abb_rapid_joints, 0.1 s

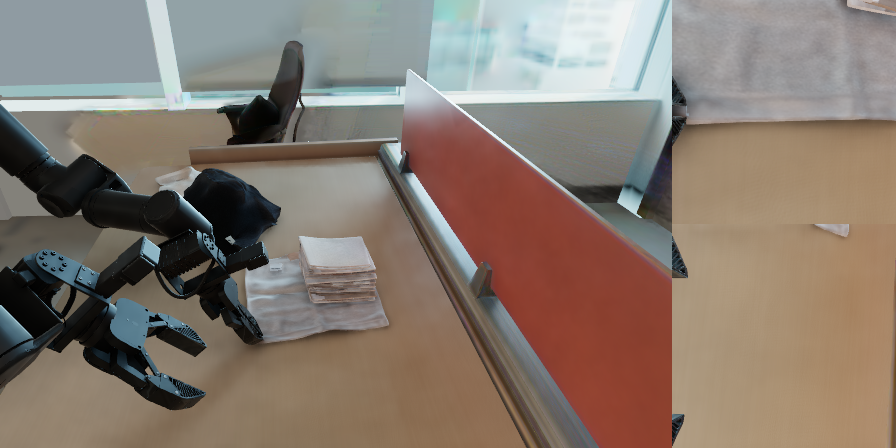R joints -12 -19 -6 -124 -85 87 -61, 482 -221 184, 66 8 -75, 11 -99 -1, 83. L joints -35 1 -34 -70 74 52 67, 533 19 21, 42 4 -90, 7 -100 -1, 9. Camera 617 -669 687, 11 86 -51, 99 -12 0
T_ROB_R: MoveAbsJ [-11.7,-19.4,-6.5,-123.7,-85.1,87.5,-60.6], vmax, fine, tool0;
T_ROB_R: g_MoveTo 83.3;
T_ROB_L: MoveAbsJ [-34.9,0.8,-34.0,-70.5,73.7,52.0,67.2], vmax, fine, tool0;
T_ROB_L: g_MoveTo 9.0;

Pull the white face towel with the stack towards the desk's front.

T_ROB_R: MoveAbsJ [-12.3,-21.7,-4.4,-121.9,-87.9,85.6,-63.0], vmax, fine, tool0;
T_ROB_R: g_MoveTo 78.6;
T_ROB_L: MoveAbsJ [-33.7,0.6,-36.1,-72.9,75.1,49.7,69.0], vmax, fine, tool0;
T_ROB_L: g_MoveTo 0.0;
